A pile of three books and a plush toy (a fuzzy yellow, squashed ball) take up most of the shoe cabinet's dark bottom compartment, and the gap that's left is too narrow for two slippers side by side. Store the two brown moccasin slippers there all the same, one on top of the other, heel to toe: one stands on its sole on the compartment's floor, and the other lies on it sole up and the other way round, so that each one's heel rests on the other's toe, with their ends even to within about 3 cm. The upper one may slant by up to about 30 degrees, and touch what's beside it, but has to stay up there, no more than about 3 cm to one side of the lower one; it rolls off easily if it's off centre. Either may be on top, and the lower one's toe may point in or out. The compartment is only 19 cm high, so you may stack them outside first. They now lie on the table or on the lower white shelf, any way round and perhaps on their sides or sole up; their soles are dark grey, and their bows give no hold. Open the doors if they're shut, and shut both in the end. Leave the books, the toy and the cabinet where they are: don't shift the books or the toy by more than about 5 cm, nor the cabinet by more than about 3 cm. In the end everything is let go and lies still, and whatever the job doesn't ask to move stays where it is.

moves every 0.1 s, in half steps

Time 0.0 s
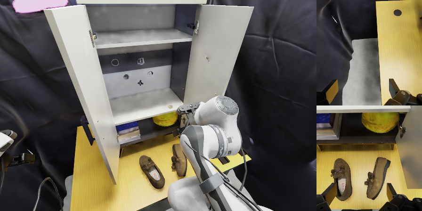C537 R535635375480587546593503535088e564623235 L357639334484589542594500535089e426590201

R483524507492498495500
R467550511483494491500
R452570518475492488500
R454558520477492490500
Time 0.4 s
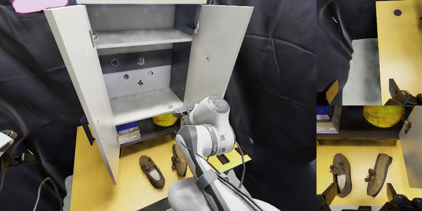C537 R532641375483590539593501538088e565618237 L357639334484589542594500535089e426590201

R448560522477494490500
R446562520475494490500
R440570519473494488500
R451558516479496490500
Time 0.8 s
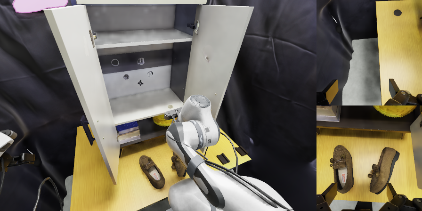C537 R525651377487595528591500542088e566605243 L357639334484589542594500535089e426590201

R449562516479496490500
R445564513477496490500
R439570513475494488500
R449556512479496490500
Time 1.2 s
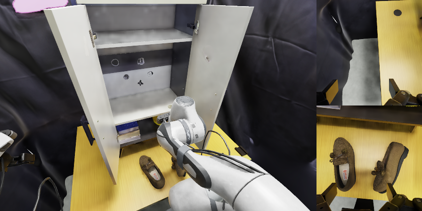C537 R520660378491598519590499544088e566593251 L357639334484589542594500535089e426590201

R447558514479496490500
R443560513479496490500
R437568511477496488500
R447554510481496490500
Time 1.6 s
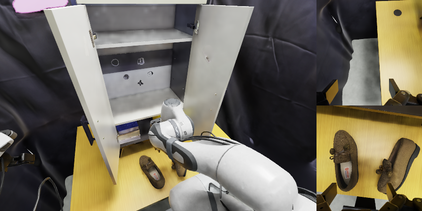C537 R513671378497600508588499548088e562579265 L357639334484589542594500535089e426590201

R445558510479496488500
R441562511479496490500
R435570509479496488500
R443558509483498491500
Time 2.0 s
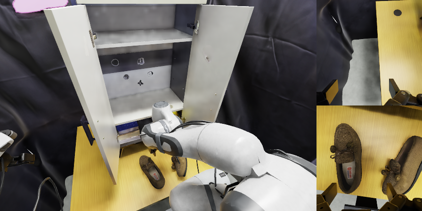C537 R507681378503600499586498552088e556570280 L357639334484589542594500535089e426590201

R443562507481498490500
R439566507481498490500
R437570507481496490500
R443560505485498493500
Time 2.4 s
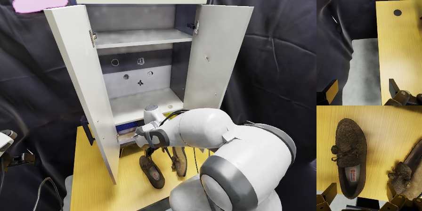C537 R501691378509599491584498555088e549564295 L357639334484589542594500535089e426590201

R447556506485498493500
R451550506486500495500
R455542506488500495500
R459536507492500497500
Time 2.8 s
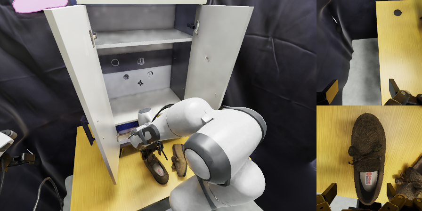C537 R496698378513598484582499557088e542562307 L357639334484589542594500535089e426590201

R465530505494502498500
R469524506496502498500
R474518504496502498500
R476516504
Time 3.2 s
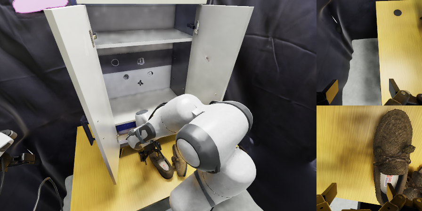C537 R494702378514597481582499557088e538562314 L357639334484589542594500535089e426590201

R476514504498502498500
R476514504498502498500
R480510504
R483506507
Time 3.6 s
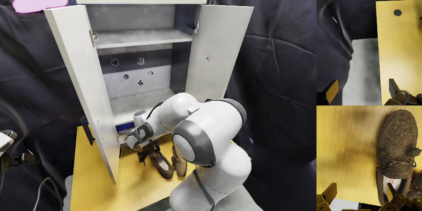C537 R492704377515597479582500558088e537563317 L357639334484589542594500535089e426590201

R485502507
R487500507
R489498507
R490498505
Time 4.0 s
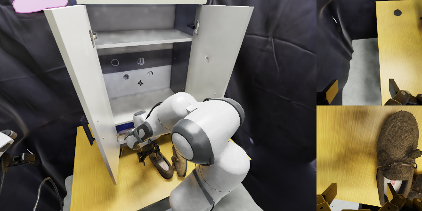C537 R492705378515597479582500557088e536563318 L357639334484589542594500535089e426590201

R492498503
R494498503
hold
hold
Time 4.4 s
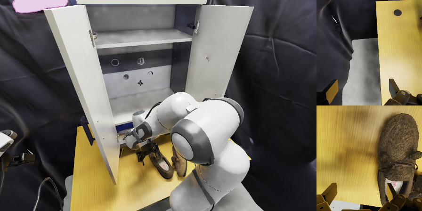C537 R490704378515597480582499557088e536563318 L357639334484589542594500535089e426590201

hold
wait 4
R522500522
R541500541502500502500
R554502557504500504500
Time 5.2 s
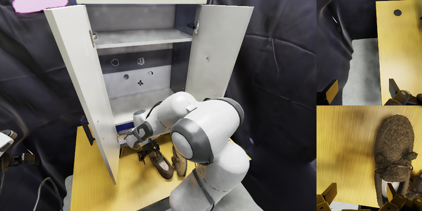C537 R493704381515597481583498556088e536563319 L357639334484589542594500535089e426590201

R548502550
R543502544501496506500
R535502535501494506500
R531500533500494506500
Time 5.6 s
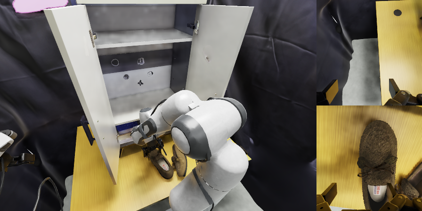C537 R498705387513598483584498555088e537563320 L357639334484589542594500535089e426590201

R530500529500494504500
R528500526500494504500
R524502524500494504500
R520502522500494504500
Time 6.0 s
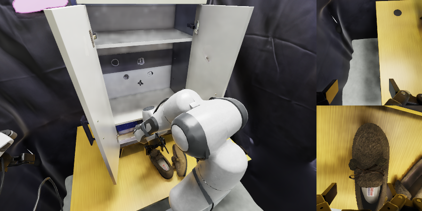C537 R501705390513598483584499555088e537563321 L357639334484589542594500535089e426590201

R520502520500494504500
R520500520500494504500
R519500518500494504500
R515500513500494504500
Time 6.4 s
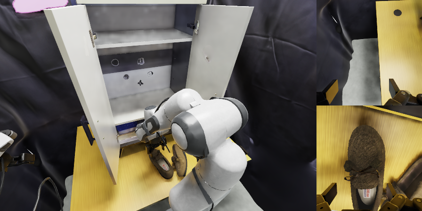C537 R503705392512598484583499555088e538563321 L357639334484589542594500535089e426590201

R511500509500494504500
R509500507498494502500
R510500505498494502500
R510500505498494502500
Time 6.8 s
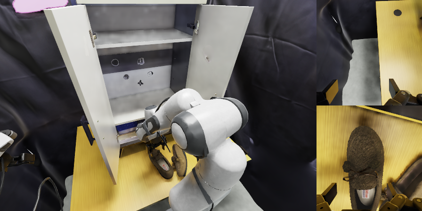C537 R504705393512598484583499556088e538563322 L357639334484589542594500535089e426590201

R508500503
R506500502
hold
hold
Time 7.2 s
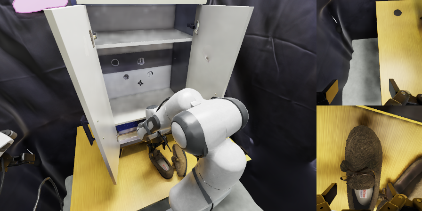C537 R505705394512598484582500557088e538563322 L357639334484589542594500535089e426590201

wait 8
R498516496
R498532496
R498548496500502500500
R498560498
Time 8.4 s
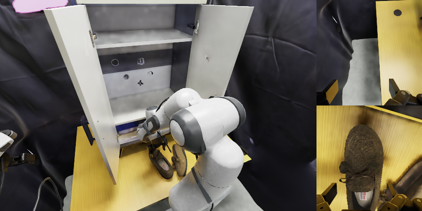C537 R505708393512598483582500558088e537564325 L357639334484589542594500535089e426590201

R498566498500504500500
R500566498
R502562498
R502554500502506498500
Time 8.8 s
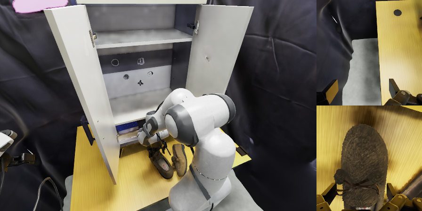C537 R504717393511598481582502558088e534565332 L357639334484589542594500535089e426590201

R504544502502506498500
R504530504504506498500
R503524506504506498500
R503520506504506498500
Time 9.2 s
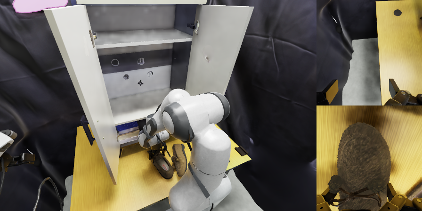C537 R504722392511597481582502557088e532567336 L357639334484589542594500535089e426590201

R501520506504504498500
R502524504504504498500
R502528504504504496500
R502526502504504496500
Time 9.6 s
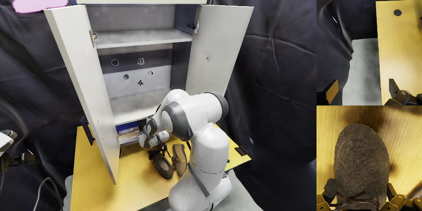C537 R505723393511598481582502557088e532567338 L357639334484589542594500535089e426590201

R500522500502504496500
R500518500502504498500
R500516500
R500514500504504498500
